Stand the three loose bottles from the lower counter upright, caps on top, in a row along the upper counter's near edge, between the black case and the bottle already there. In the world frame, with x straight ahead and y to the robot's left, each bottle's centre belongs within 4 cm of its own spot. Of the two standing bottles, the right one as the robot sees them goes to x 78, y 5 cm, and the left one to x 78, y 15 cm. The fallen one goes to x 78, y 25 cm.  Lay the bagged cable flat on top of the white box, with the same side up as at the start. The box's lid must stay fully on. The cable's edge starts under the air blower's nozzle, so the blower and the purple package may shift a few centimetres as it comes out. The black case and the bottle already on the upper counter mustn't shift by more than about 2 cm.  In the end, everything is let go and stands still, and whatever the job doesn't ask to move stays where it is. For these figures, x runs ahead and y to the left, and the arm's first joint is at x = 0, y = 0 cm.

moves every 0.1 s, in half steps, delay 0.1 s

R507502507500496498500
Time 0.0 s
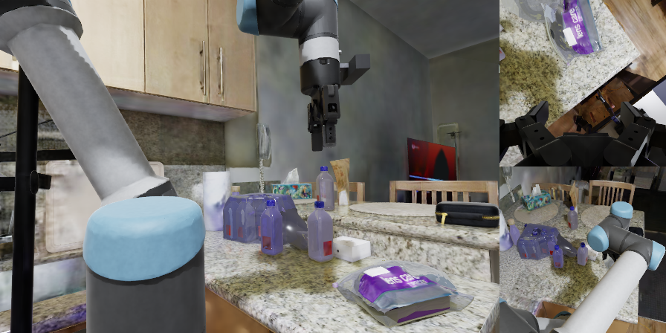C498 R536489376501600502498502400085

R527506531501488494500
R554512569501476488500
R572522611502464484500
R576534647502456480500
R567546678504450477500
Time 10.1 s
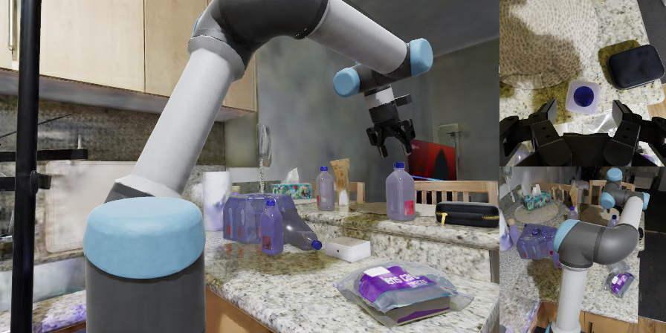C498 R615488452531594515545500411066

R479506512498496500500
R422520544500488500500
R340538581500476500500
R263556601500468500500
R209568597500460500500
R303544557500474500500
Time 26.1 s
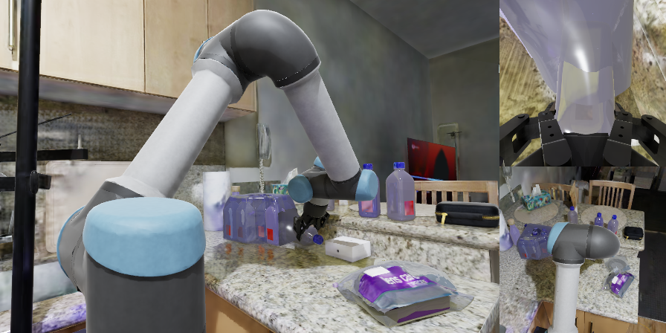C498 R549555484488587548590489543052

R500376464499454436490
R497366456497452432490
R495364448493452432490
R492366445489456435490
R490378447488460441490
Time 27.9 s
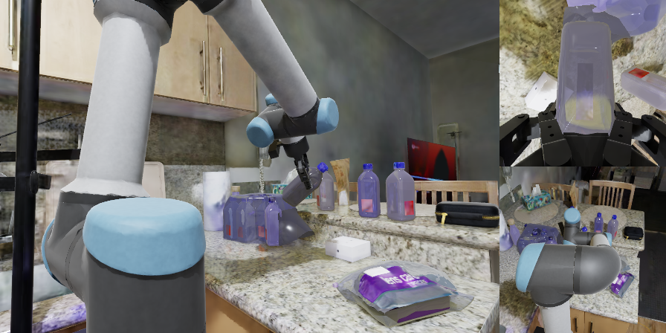C498 R551506466537582544515448584052

R594496569481474450490
R603496576474472444490
R605500579470472443490
R599506578468474441490
R588510571468478445490
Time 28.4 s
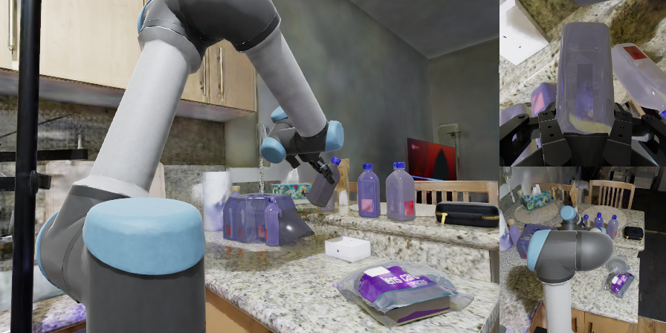C498 R572505482560569540478466591052

R573514561469482451490
R560514550472486459490
R542514538477490468490
R527510523486494479490
R511508511493498493490
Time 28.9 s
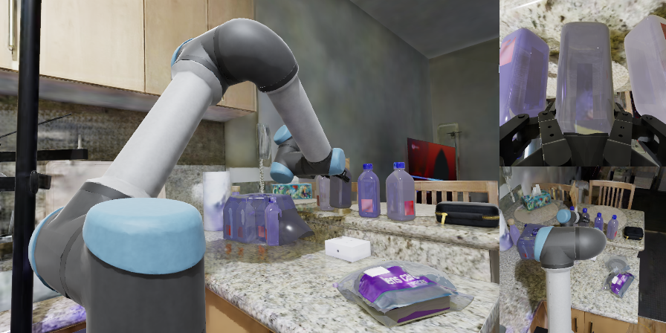C498 R587507493576554535460498591052

R502506504
R500504502
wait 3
R498510500
R494526501
R494534499
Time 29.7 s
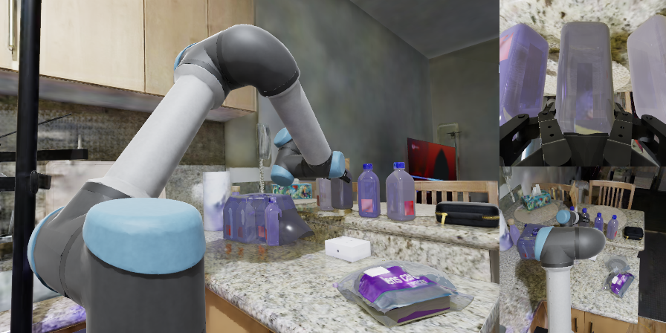C498 R587509494577553535459500591052

R496524498
R498512498
R500506500
R500504500
R500504498
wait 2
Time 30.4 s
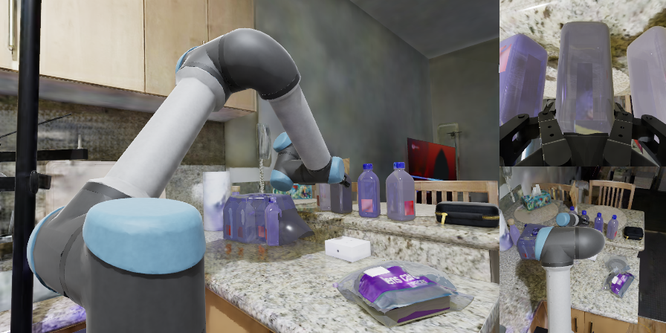C498 R587512494577553535459500591052

hold
hold
R500500500500502498524
R500500500500500498524
R490494497500500500524
R481488492500500500517
